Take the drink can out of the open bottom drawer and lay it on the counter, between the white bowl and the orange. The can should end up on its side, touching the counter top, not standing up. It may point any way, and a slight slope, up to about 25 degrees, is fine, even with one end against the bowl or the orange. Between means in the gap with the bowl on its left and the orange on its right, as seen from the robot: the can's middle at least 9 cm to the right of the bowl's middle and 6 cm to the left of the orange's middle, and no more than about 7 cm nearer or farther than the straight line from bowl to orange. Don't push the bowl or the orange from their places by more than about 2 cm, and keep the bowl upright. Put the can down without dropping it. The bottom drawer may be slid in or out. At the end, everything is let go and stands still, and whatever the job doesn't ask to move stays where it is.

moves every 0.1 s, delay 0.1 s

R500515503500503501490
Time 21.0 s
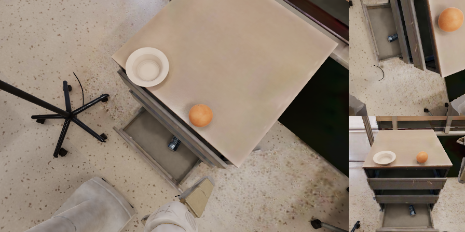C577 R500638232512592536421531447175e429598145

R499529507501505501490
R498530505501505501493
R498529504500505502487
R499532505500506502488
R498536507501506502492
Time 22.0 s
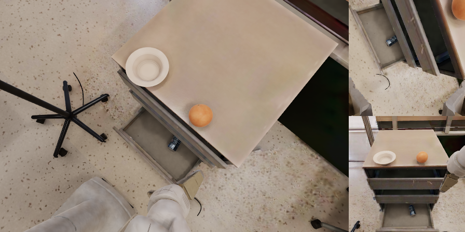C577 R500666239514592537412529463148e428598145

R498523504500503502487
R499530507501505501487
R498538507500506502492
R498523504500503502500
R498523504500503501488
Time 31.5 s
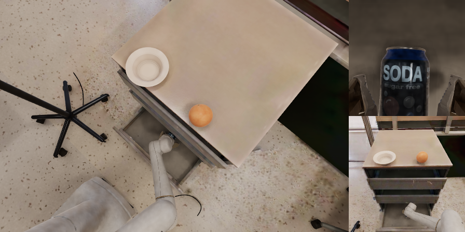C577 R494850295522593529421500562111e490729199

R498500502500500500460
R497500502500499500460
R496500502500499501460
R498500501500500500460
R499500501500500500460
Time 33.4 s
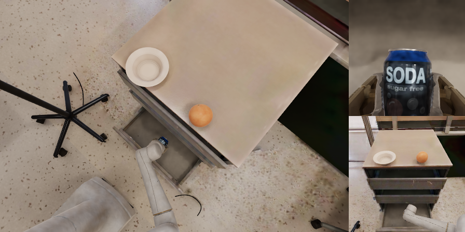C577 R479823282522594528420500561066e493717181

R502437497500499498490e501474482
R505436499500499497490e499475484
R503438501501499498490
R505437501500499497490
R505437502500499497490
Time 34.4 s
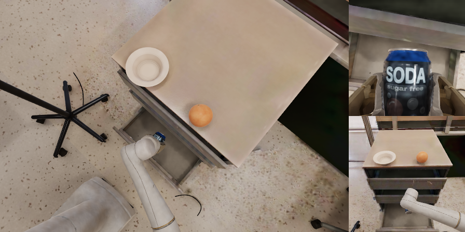C577 R478764281524593527417505556066e492684173

R506435502500498496490
R504436503500498497490
R504436502500499497490e481444495
R504437501e477438495
R506434502501499496490
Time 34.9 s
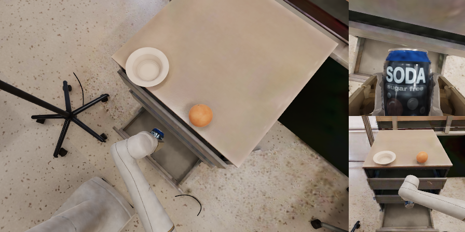C577 R478735280525593525416508553066e485659171

R504436503501499497490
R503437502500499497490e473451495
R503437501500499497490e469446495
R505434503500499496490
R505435505500499497490
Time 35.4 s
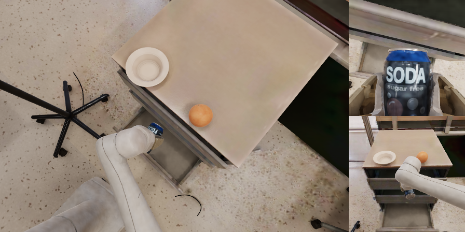C577 R478705281527593525415512551066e473635170

R505438507501499498490e473463502
R506438511501498498490e472462507
R512436513500499496490
R514441519500499497490
R517446524501498498490e490483526
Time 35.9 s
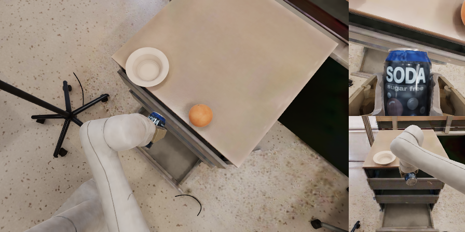C577 R482676285530592524414515548066e464622174

R519455526e492484528
R520459526501499497490
R509477517
R502492507
R502498500
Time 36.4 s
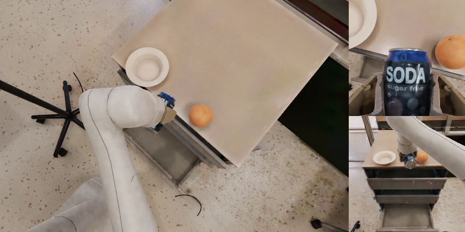C577 R490659295531592525413517546066e462618186

R503498499
R502497499
R502497499
R502498499
R501498499
R501498499
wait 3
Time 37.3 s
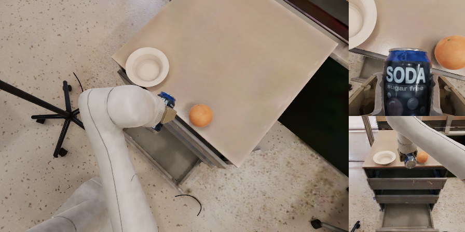C577 R490658294531592525413517546066e462618186

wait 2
R508501509
R516501517
R516505524
R515507525e502500526
R515510524e500498525
R515508524
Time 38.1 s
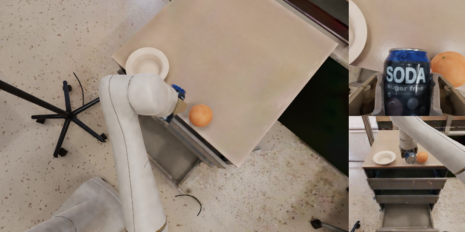C577 R499660302531592525413517547066e465620194

R513512524
R513517523
R512521520e501502519
R509521516e499498514
R505514510
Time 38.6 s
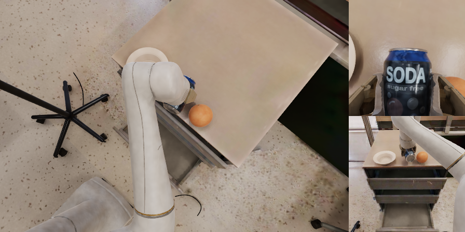C577 R507667312531592525413517547066e466622204

R501512509
R501514508
R502513506
R501511505e496495505
R501508503e494492504
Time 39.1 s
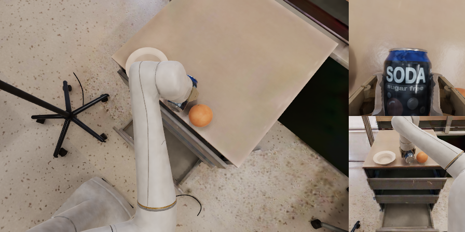C577 R509672315531592525413517547066e467623207

R499504503
R498504504
R498506504
R499508504
R499508504
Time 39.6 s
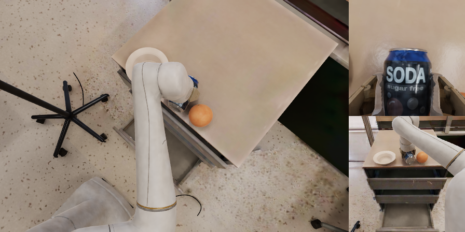C577 R510674315532591525413517547066e466621207

R499506502e496495503
R499504502e496495503
R498502501
R497502502
R497502502
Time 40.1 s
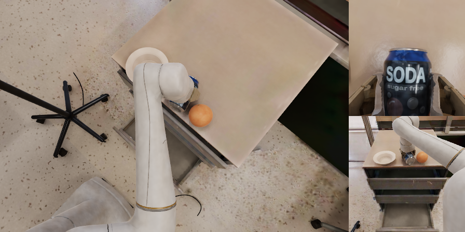C577 R511676316532591525413517547066e465620208

R497502502
R498502501
R498502501
R499502501
R499502501
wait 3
R499501500500500500525
R499501500500500500525
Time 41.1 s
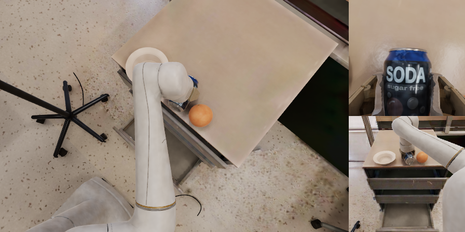C577 R510676316532591525413517547067e465620208

R500501500500500500521
R501499500500500500505
hold
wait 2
R496486495
R491474491
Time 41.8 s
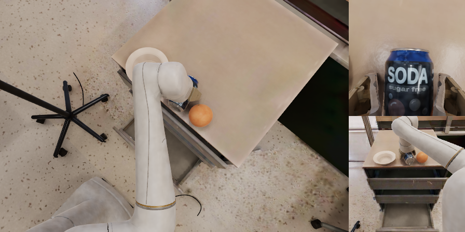C577 R510676316531592525413517546087e464620208

R485461487
R480456483
R476454477501500500535
R474455472501500500535e478473473
R473460468500500500540e476472468
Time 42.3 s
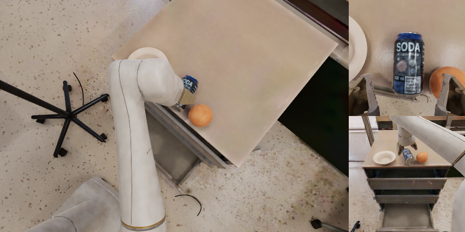C577 R500657307530592525413516546108e459613200

R474461467501500498537
R475468470501500499540
R479472473500500500531
R490485484500500500517
R497495494501500499506
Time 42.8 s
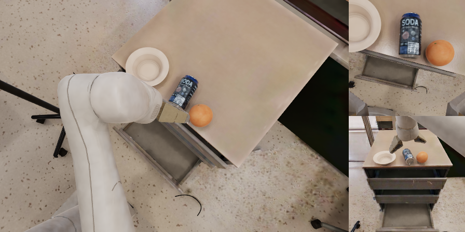C577 R489642293531592525413517546170e450604187

hold
hold
hold
hold
hold
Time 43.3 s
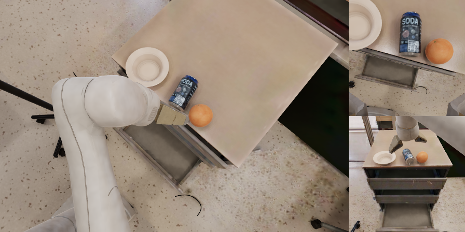C577 R488641292531592525413517546172e450603186

hold
hold
hold
hold
hold
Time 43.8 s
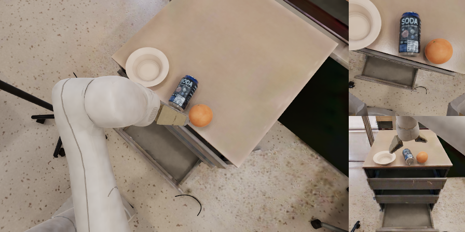C577 R488641292531591525413517546172e450603185

hold
hold
hold
hold
hold
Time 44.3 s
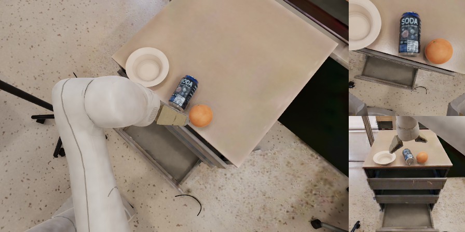C577 R488641292531591525413517546172e450603185

hold
hold
hold
hold
hold
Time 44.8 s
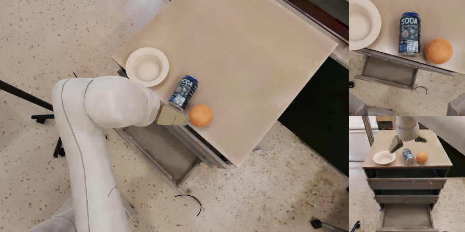C577 R488641292531591525413517546172e450603185

done
